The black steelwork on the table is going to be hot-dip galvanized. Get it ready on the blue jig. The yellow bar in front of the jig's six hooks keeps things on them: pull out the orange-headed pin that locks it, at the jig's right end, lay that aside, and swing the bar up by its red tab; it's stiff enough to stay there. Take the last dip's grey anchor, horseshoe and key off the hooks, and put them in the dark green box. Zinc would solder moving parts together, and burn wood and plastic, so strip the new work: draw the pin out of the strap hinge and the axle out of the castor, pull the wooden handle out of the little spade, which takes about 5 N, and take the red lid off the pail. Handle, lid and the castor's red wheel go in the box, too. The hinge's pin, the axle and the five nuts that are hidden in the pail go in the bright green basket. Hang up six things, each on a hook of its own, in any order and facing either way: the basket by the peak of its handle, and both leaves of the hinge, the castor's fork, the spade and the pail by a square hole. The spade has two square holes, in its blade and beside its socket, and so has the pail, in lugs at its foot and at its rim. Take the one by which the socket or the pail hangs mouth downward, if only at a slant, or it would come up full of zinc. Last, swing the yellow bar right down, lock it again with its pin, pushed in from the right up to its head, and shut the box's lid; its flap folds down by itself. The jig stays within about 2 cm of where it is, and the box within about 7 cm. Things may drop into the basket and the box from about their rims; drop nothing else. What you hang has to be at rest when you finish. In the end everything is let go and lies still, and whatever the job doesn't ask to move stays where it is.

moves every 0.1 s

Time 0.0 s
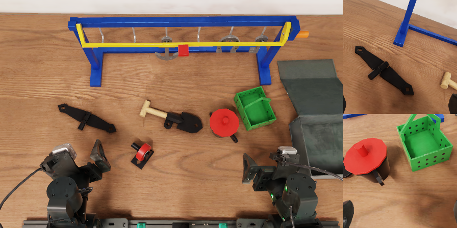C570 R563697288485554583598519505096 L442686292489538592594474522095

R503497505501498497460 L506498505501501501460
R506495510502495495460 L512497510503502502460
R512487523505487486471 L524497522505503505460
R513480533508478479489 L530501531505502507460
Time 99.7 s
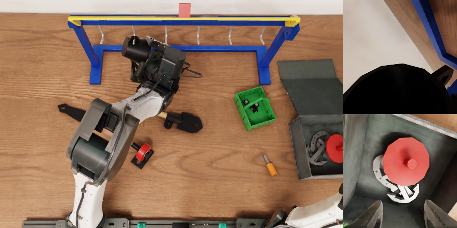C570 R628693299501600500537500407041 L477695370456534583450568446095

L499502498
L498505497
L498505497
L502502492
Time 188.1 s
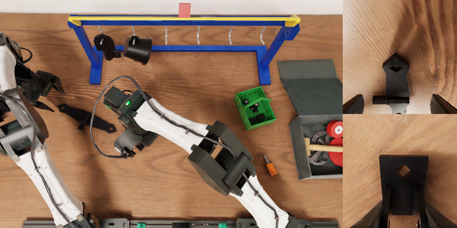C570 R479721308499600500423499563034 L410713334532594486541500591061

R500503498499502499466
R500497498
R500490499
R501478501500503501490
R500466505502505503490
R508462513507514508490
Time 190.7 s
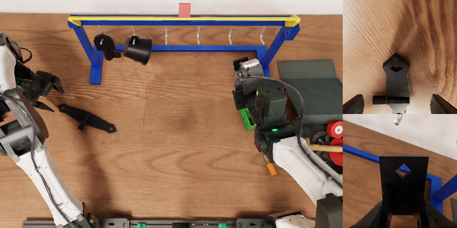C570 R554682344491541591596478519034 L410713334532594486541500591061

R549473516517526527490
R536487518511518521490
R526501521506511515490
R517505518503506509490
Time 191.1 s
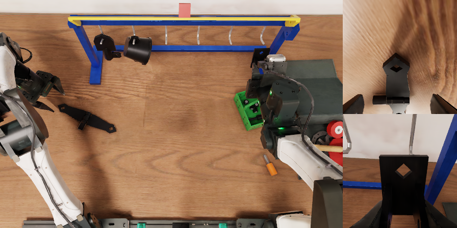C570 R564680349500531595600495502034 L410713334532594486541500591061

R510499516503502506490
R506488513504501505490
R505482511505501504490
R504478510506502503490
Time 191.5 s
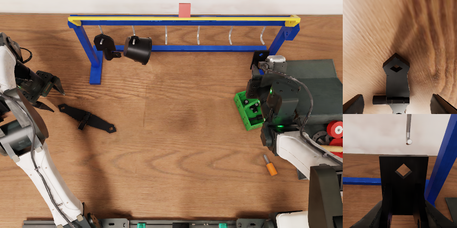C570 R564684350499533594600497502034 L410713334532594486541500591061

R505478510506503503490
R506479510506503503490
R505478510506503503490
R506479510506503502490
R506479510506503502490
R505479509506503502490
R506479509506503502490
R506479509506503502490
R505479509506503502490
R506479509506503502490
R505479509506503502490
R505479509506503502490
R505479509506503502490
R505479509506502502490
R505479509506502502490
R505481508505502502490
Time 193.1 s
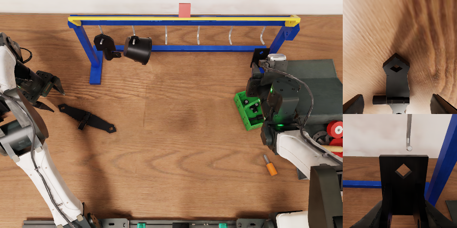C570 R564683351498531595600498502034 L410713334532594486541500591061

R505484507505503502490
R506484507505503502490
R505485506504502502490
R505486506504502502490
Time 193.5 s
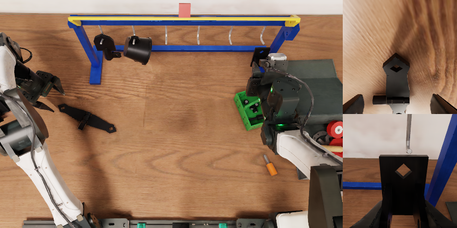C570 R564682351498531595600498502034 L410713334532594486541500591061

R505486506504502502490
R506486506504502502490
R506486506504503502490
R505486506504502502490
R505486506504502502490
R505486506504502501490
R505487506504502501490
R505487506504502501490
R505487508504501501490
R505488510504500500490
R505488509504500500490
R504487508504500500490
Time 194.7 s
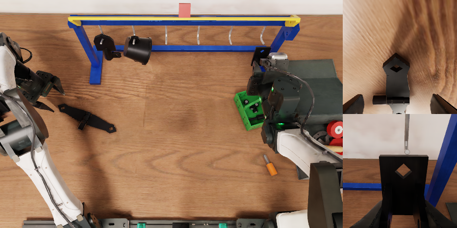C570 R565683352498530595600499502034 L410713334532594486541500591061

R504486507504500500490
R504486507504500500490
R504486506504501500490
R504486506504501499490
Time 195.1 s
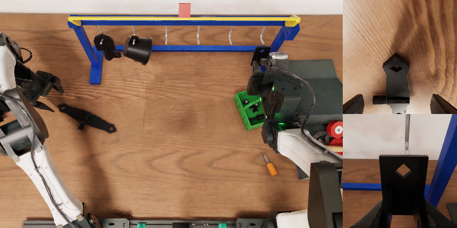C570 R565682352497530595600499503034 L410713334532594486541500591061

R504486506504501499490
R504486506504501499490
R504486506504501500490
R504486506504501500490
R504489505503501500490
R504490504
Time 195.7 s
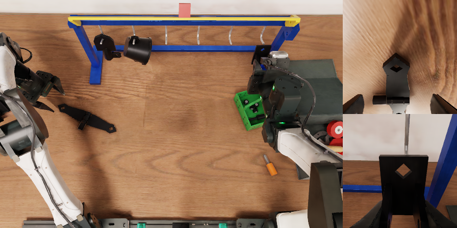C570 R565681353498529596600499503034 L410713334532594486541500591061

R504490504
R503491504
R503491504
R503491504
R503491504
R503491504
R503491504
R502493503
R502495502
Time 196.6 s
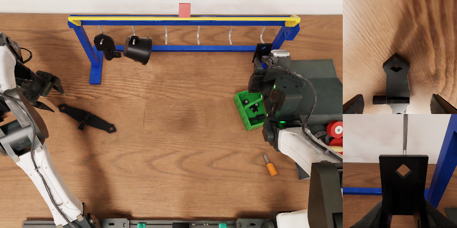C570 R565680353498528596600499503034 L410713334532594486541500591061

R502495502
R502495502
R502495502
R502495502
R501495501
R501497501
R500497500
R500498500
R500498502
R500499503
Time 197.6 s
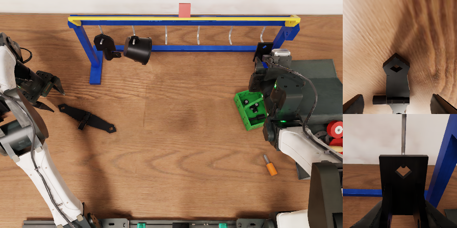C570 R566679354498528596600499502034 L410713334532594486541500591061

R500500504
R500502503
R500502502
hold
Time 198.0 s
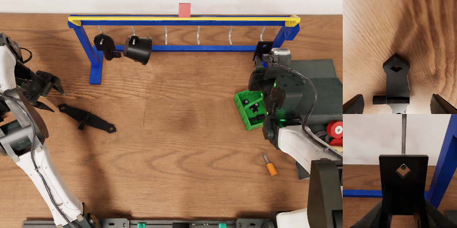C570 R566680355498528596600499502034 L410713334532594486541500591061

hold
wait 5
R500501502
R500502503
R500504504
